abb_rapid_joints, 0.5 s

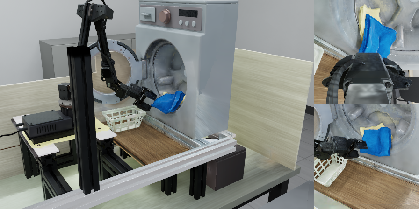R joints 32 23 52 -104 58 96, 291 27 122, 73 -51 -46, 13 -55 82, 52. Camera -299 -882 497, 53 78 -33, 83 -56 0
MoveAbsJ [31.8,22.6,52.3,-104.2,57.9,96.3], vmax, fine, tool0;
g_MoveTo 51.7;

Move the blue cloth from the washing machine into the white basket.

MoveAbsJ [28.0,24.8,50.0,-108.5,57.2,96.7], vmax, fine, tool0;
g_MoveTo 51.2;
